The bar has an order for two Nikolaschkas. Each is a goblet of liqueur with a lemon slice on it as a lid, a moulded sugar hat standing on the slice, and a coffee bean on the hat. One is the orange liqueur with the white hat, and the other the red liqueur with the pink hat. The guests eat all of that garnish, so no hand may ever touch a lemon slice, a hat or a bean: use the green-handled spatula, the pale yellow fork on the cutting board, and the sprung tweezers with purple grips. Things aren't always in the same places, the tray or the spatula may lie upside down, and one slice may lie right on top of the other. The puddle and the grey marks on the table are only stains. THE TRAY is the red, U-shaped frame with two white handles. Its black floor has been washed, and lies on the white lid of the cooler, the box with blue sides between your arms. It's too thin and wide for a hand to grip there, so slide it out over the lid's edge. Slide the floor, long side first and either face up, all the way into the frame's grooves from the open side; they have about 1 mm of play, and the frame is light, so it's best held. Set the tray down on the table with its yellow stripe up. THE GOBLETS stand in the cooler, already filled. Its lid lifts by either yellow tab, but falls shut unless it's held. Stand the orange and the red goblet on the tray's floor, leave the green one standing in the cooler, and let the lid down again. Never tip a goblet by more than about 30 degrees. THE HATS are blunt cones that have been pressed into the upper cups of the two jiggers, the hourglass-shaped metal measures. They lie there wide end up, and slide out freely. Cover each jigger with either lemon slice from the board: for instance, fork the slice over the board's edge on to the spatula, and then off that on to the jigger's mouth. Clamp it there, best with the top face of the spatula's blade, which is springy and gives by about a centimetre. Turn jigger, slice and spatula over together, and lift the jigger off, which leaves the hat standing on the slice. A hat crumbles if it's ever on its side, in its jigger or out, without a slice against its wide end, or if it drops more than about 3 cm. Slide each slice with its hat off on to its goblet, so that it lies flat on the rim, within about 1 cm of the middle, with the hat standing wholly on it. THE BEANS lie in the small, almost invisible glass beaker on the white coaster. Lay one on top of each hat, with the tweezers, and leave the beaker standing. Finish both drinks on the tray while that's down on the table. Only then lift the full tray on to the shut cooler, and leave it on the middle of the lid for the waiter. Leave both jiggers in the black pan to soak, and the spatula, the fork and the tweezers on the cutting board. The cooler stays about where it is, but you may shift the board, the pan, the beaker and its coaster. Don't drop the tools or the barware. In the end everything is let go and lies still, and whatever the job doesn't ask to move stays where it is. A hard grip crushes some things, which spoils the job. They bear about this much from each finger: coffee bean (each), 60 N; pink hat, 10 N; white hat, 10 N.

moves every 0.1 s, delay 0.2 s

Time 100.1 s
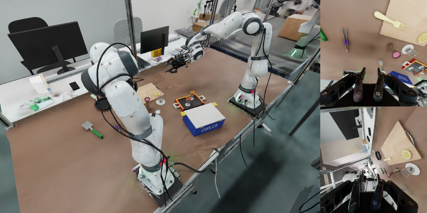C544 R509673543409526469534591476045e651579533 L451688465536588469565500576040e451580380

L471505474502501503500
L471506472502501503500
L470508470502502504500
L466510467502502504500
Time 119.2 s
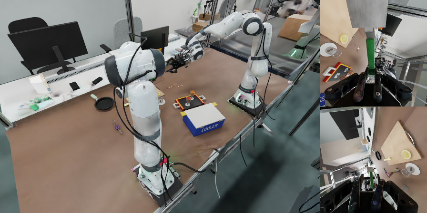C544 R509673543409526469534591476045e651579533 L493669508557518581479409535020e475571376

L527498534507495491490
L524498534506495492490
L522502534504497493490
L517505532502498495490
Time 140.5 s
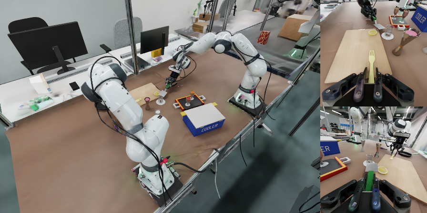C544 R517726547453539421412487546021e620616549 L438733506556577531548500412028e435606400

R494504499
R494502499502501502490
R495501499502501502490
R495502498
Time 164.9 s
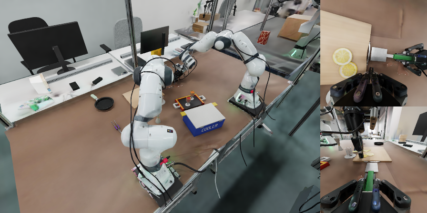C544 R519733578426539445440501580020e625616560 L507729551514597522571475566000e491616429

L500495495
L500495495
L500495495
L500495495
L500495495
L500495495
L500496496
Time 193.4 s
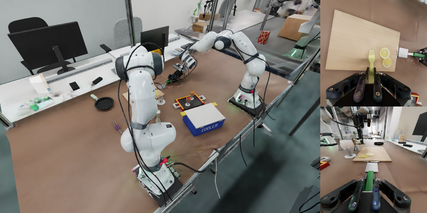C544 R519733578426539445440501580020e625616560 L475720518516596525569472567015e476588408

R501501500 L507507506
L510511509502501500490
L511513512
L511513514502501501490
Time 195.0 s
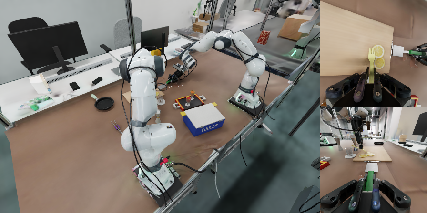C544 R520733578426539445440501580020e625616560 L487727527518595527571468563015e479596416

L509507517498499502490
L509506517498499503490
L509506516498499503490
L509506516497498503490
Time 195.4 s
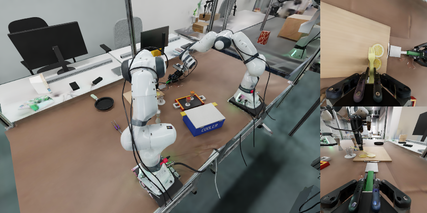C544 R520733578426539445440501580020e625616560 L490727531519594528571467563015e480598418

L509506515497498503490
L509506515497498503490
L509506515497499503490
L509506515497499503490
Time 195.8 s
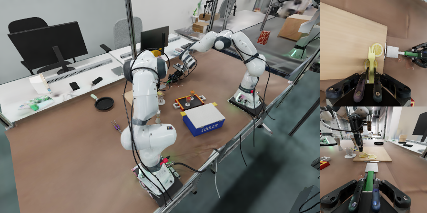C544 R520733578426539445440501580020e625616560 L494728535518594528570467563015e482601420

L509506515497499503490
L509506515497499503490
L509506515497499503490
L509506515497499503490
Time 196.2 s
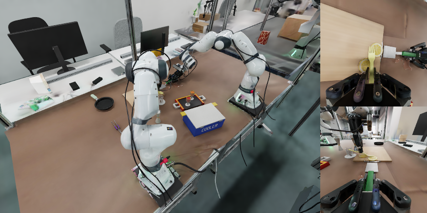C544 R520733578426539445440501580020e625616560 L497728539519594528570467563015e483603422

L509506515497498503490
L509506515497498503490
L509507515498498504490
L509507515498499504490
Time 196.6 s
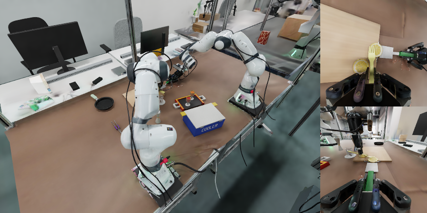C544 R520733578426539445440501580020e625616560 L501729542519594528570467563015e485606424

L510507515497499504490
L510507515497499503490
L509506515497498504490
L509506515498498504490
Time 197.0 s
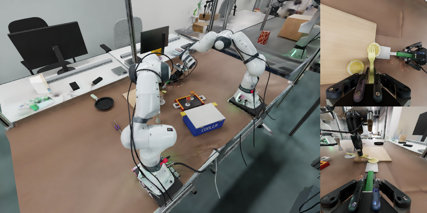C544 R520733578426539445440501580020e625616560 L505729545519594528570467563015e487609426

L508506515498498504490
L506505512498499504490
L502505508497499504490
L499504505497499504490
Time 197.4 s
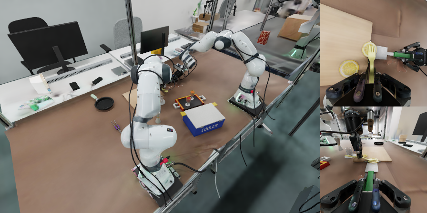C544 R520733578426539445440501580020e625616560 L508730549520594528570466563015e488612427

L497503504497498504490
L496503503498498504490
L496500502498498504490
L496497502498498504490
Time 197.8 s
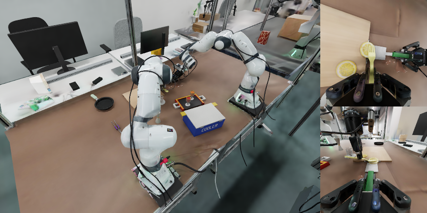C544 R520733578426539445440501580020e625616560 L508730550520594528570466563015e488613428

L496495502498498504490
L497493502498498504490
L497490501498498504490
L497490500497499504490
L497491499497499504490
L497493498497499505490
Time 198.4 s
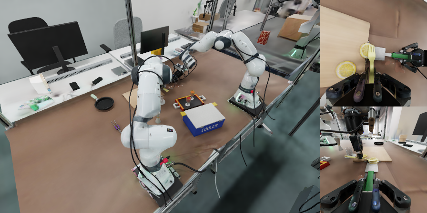C544 R520733578426539445440501580020e625616560 L508729551520594529570466563015e488613428

L496494498497498505490
L496495497497498505490
L497495497497498504490
L497495497497499504490
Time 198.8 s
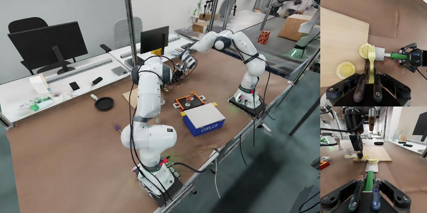C544 R520733578426539445440501580020e625616560 L508729551520594528570466563015e488613428

L497494497497499504490
L497494497497499504490
L497494497497499504490
L497495497498499504490
L497495497498498504490
L497495497498498504490
L496495497498498504490
L496495497498498504490
L497495497498498504490
L497495497498498504490
L497495497498498504490
L496495497498498504490
L496483497498501505490
L495470498498503505490
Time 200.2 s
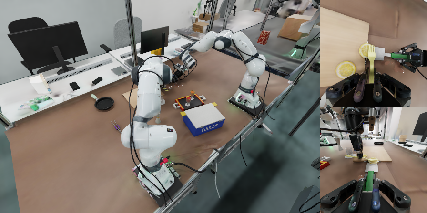C544 R520733578426539445440501580020e625616560 L508729551519594528570467563015e488613428

L492470498500510508490
L489475498501516510490
L487484497502522511490
L486492497502524512490
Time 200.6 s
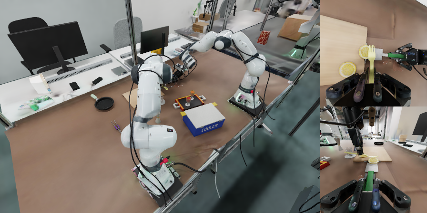C544 R520733578426539445440501580020e625616560 L507722552517594528576469557015e488611427

L485495497502525511490
L485495497503525511490
L486494498503526511490
L487493498503526511490
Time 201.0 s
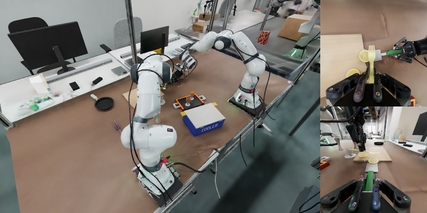C544 R520733578426539445440501580020e625616560 L503720552514595528590476536015e487609426

L488492498503526510490
L489491499503526510490
L489491499503526510490
L488491499504526511490
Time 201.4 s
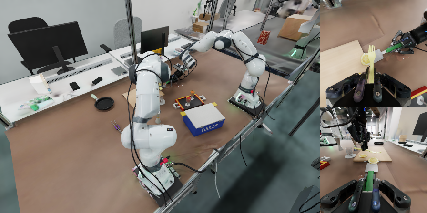C544 R520733578426539445440501580020e625616560 L500720552512595529598485510015e485609426

L488491499504526511490
L489491499504526510490
L489492499504526510490
L489492499505525510490
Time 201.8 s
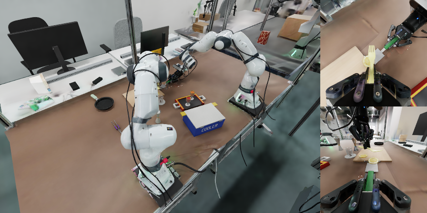C544 R520733578426539445440501580020e625616560 L496718553510595530598495483015e483609425

L488492499505525510490
L489493498505526511490
L489493497505526511490
L489493497504526511490
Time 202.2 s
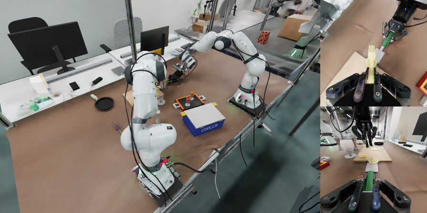C544 R520733578426539445440501580020e625616560 L493717554509594532591505459015e480608425

L489493497504526511490
L489493497504525511490
L489494497504525511490
L489495497504525511490
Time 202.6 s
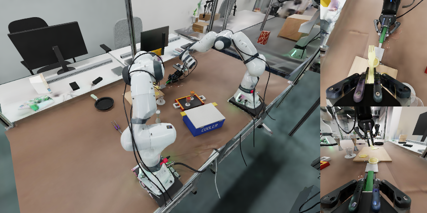C544 R520733578426539445440501580020e625616560 L489716555508594533576516437015e477608425

L489495497503526511490
L489496497503526512490
L489496498503525512490
L489497498503525512490
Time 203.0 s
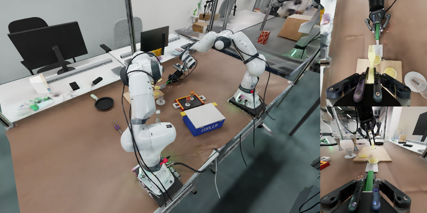C544 R520733578426539445440501580020e625616560 L485715555506594534555525421015e475608424

L490498498503525512490
L490499499503525512490
L489499499503525512490
L489500500503526512490
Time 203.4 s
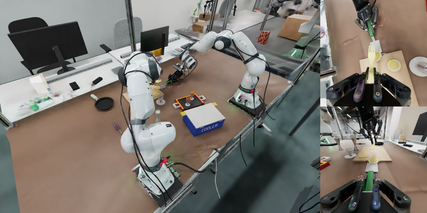C544 R520733578426539445440501580020e625616560 L482714555504594535530533410015e472608424

L489500501503526512490
L490501501503525511490
L490501502503525511490
L491502502503525511490
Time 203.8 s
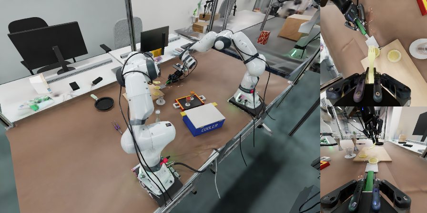C544 R520733578426539445440501580020e625616560 L478714555502593536502536407015e470608423

L491503503503525511490
L491503503503525511490
L491503503503526511490
L491503504504526511490
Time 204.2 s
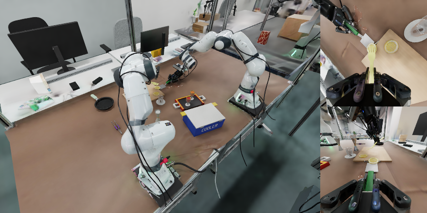C544 R520733578426539445440501580020e625616560 L474713556500593538474537411015e467608422

L491503504504526511490
L491503503503525511490
L492508503503523510490
L494511503503520509490
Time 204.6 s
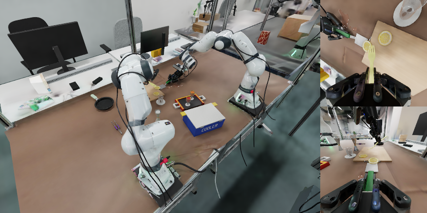C544 R520733578426539445440501580020e625616560 L470713557499592540448534422015e464609422

L497511502502515506490
L500512502502509503490
L502511502502505501490
L503511502502503500490
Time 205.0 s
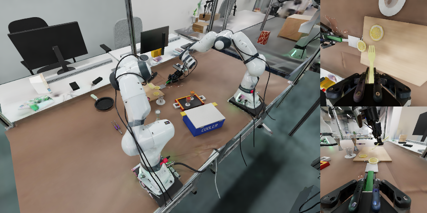C544 R520733578426539445440501580020e625616560 L468716557499591541434530431015e462611422

L502512502501503500490
L501512502
L501510503
L500507504
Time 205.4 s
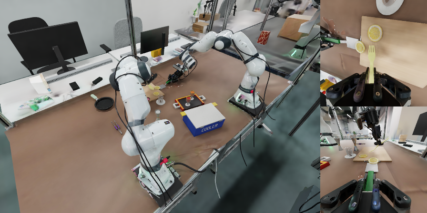C544 R520733578426539445440501580020e625616560 L469719556500591541433530432015e461612423

L500504504
L499502504
L499501505
L499502504
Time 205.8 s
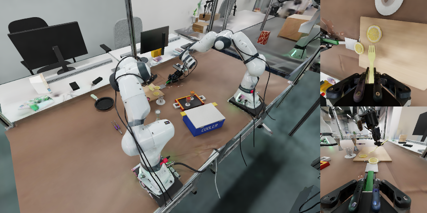C544 R520733578426539445440501580020e625616560 L469720556500591541433531432015e461613423

L499502504
L499502504
L500502504
L500502504
L500502504
L500502504
L500501504
L500501504
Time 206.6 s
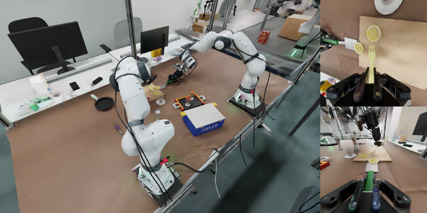C544 R520733578426539445440501580020e625616560 L469720556500591541432531433015e461613423

R498501502 L503505507501499502490
R496501505 L506508510501498503490
R494501507 L509512513500497504490
R492501509 L511514516500495504490
R493502507 L512513518500495504490
R495503505 L510513518499495504490
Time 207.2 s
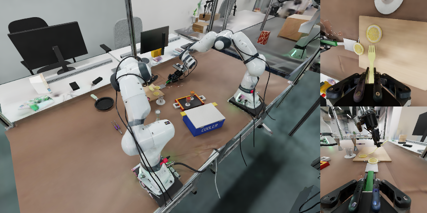C544 R519733579426539445440500580020e625616561 L471722558498591541432529433015e463614424

R496503503 L508511517499496503490
R497503502 L506510517500496503490
R497502502 L506510516500496502490
R497501502 L507511516500496502490
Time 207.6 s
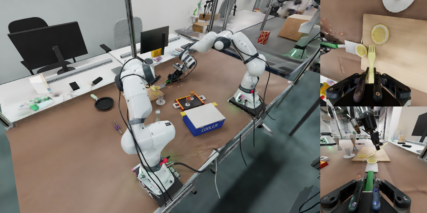C544 R519733580426538445440500580020e625617561 L475724561496591541432528432015e466618427

R497501502 L508511516499496502490
R497501502 L510510516499497502490
R497502502 L511510516499497502490
R497502502 L511509516500497501490
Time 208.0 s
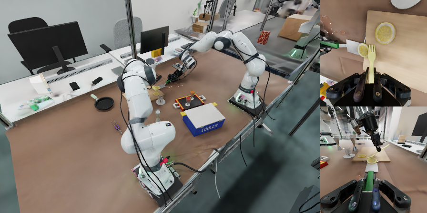C544 R518733580426538445440500580020e625617561 L477726564495591541432528432015e468622429

R497502502 L511509516500497501490
R498502501 L510509516500497501490
R498501501 L511508516499496501490
R499501501 L512508516499497501490
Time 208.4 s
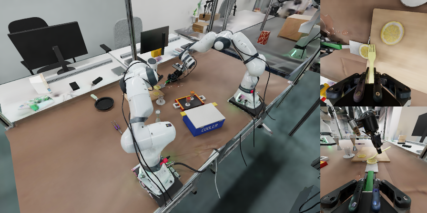C544 R518733580426538445440499580020e625617561 L480727568496591542432528432015e471626431

R499501501 L513508517499497501490
R499501501 L513508516499497501490
R499501501 L510507513499497501490
R499501501 L507506509
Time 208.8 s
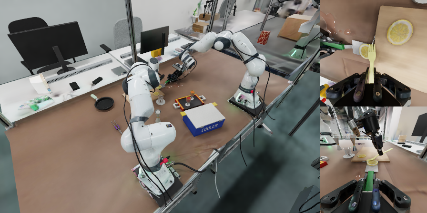C544 R518733580426538445440499580020e625617561 L483728571495591541432527432015e473630433

R499501501 L503505506
L501504504
L500503503
L501500502
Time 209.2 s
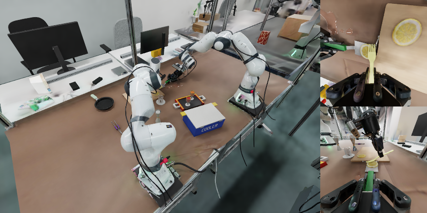C544 R518733580426538445441500580020e625618561 L485729573494591542432527432015e475633434

L501497502
L502495502
L502493501
L502491501
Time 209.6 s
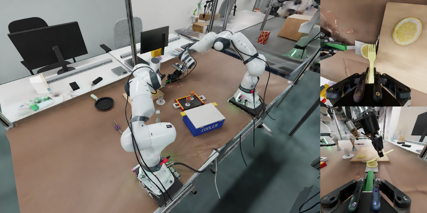C544 R517733580426538445441501581020e625618561 L484728574494591542433527431015e475634434

L503491500
L504492499
L504494498
L504495497
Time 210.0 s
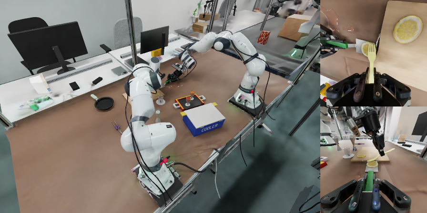C544 R518734580426539445440501580020e625618561 L484727574494590542433528431015e475634434

L504496497
L504496497
L504496497
L504496497
L504496497
L504495498
L503496498
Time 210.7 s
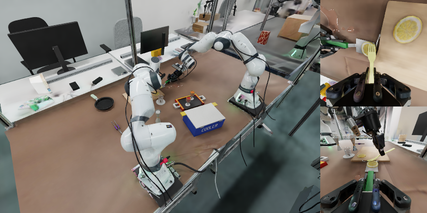C544 R518734580426539445440501580020e625618561 L484727574493591542433527431015e475633434

L501498499
hold
hold
hold
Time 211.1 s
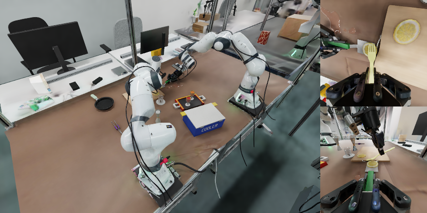C544 R518734580426539445440501580020e625618561 L485726574493591541433526431015e476632434

R501486501 L490484498501499498490
R503473502 L480467498503500497490
R502458498501499500490 L475449492504501497490
R502447492 L475439484504503496490
R502441480501497500490 L486435471504504496490
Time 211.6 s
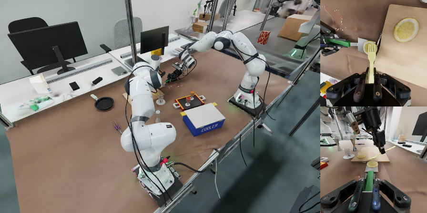C544 R517730581427539444440501580020e626615560 L481719575494590543435529430015e474628432

R502441468500496499490 L496436461503505496490
R500445457500494499490 L504441452503506497490
R498450450500494499490 L507446446503506497490
R497462447500494499490 L508461445503506498490
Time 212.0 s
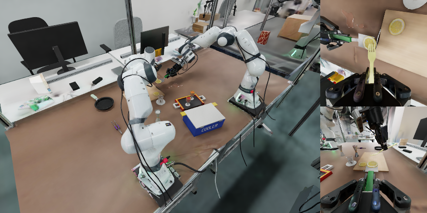C544 R514712577429538441436500577020e629607557 L477698571498588547436535431015e468613425

R496472447501495499490 L507474446503505498490
R497482455501496499490 L506486453503505499490
R496491456501497499490 L507494456504505498490
R495495455501497499490 L508497459504505498490
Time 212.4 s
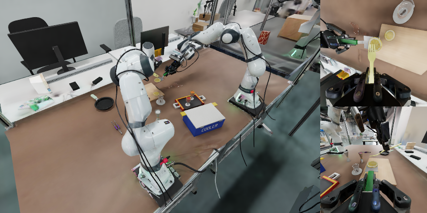C544 R511701562434538435430500572020e631600551 L479687558501587549435538434015e465598414

R498499466 L506499468504504498490
R496500464502498499490 L505499468504504498490
R495500462502498499490 L505498467504504498490
R495499465 L505497470504503498490
